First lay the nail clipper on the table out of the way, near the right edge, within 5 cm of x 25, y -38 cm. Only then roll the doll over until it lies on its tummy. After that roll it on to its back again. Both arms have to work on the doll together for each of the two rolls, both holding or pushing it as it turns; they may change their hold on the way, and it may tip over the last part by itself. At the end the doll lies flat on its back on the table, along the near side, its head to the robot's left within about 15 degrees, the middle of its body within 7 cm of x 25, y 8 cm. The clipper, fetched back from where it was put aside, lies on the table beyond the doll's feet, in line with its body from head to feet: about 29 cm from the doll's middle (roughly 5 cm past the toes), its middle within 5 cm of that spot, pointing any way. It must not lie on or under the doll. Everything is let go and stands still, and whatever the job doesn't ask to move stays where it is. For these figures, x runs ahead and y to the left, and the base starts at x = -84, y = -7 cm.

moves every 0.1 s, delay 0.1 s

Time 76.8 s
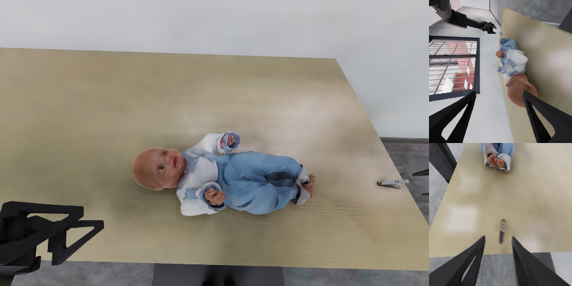C559 R633599277427568509511498599047e635495266 L454568258590523536480597488085e368497236

R514503507498501496500 L494497498
R511501507499500497500 L495499499
R509500507501499497500 L496500499
R507499507501498497500 L496500500
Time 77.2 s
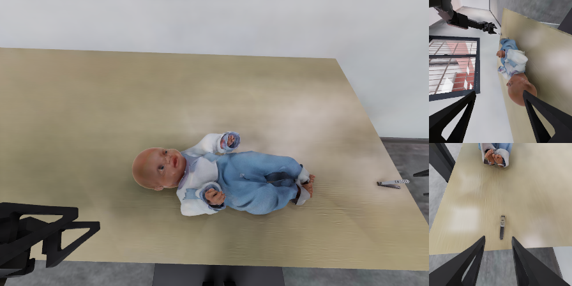C559 R635600277428569508513501599047e635496268 L453568257590523536480597488085e369495235

R507499506501499497500 L496500500
R507498507501499497500 L496500500
R506498506 L497500499
R505498506
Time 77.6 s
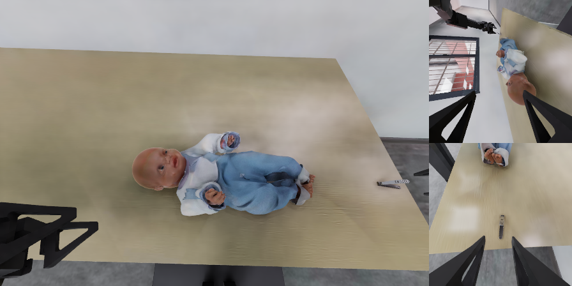C559 R635600278429570508512501599047e635496268 L452567257590524536479597487085e369494235

R503499503
R502500502
hold
hold
